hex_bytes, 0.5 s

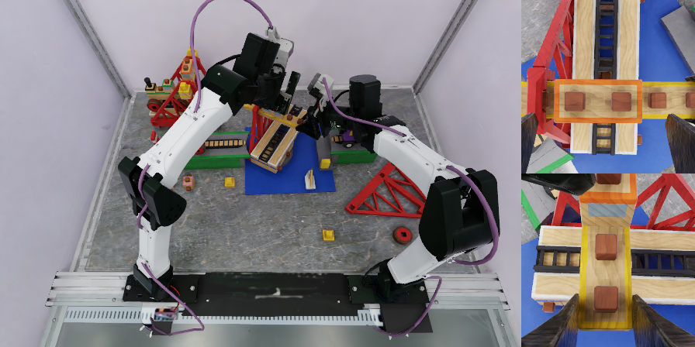R 94 638 519, -82 35 45, 48 1 88, 31. L 15 569 548, 37 63 68, 88 1 -48, 79. Camera 850, -3 87 49, 100 3 0

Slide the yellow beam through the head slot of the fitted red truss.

800800800800800800CC57B37F88A77F7808807136
